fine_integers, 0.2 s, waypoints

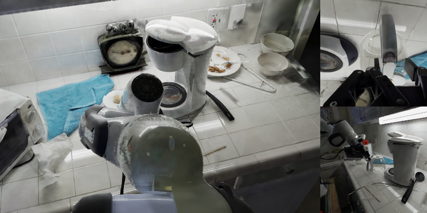R 445 -106 156, 53 5 -85, -9 100 0, 48. Camera -209 3 908, 65 -21 -73, -31 -95 0
44503,-10586,15622,-1203,25801,318,4809

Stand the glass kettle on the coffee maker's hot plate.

45425,-10468,14033,-1174,25794,316,4897
